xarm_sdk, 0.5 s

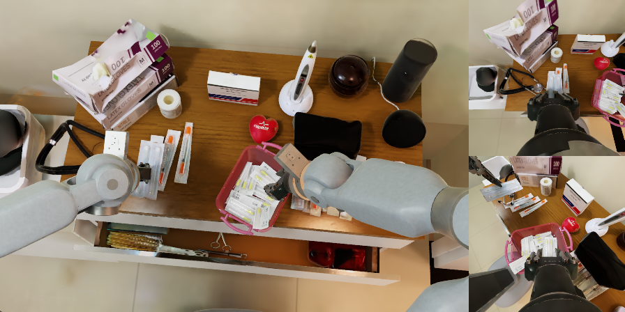R 435 -82 63, 25 30 -92, 77 -64 0, 41. L 446 221 110, 38 -2 -93, -7 -100 0, 17. Camera 86 -5 1305, 31 1 -95, 3 -100 0
right.set_servo_cartesian([435.3, -82.4, 62.6, 179.8, -23.1, 50.0])
right.set_gripper_position(342)
left.set_servo_cartesian([445.6, 220.6, 110.0, -179.9, -22.2, -3.9])
left.set_gripper_position(139)

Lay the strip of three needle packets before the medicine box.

right.set_servo_cartesian([439.3, -76.5, 52.7, 180.3, -22.9, 49.3])
right.set_gripper_position(344)
left.set_servo_cartesian([445.6, 220.6, 110.1, -179.9, -22.3, -3.9])
left.set_gripper_position(0)
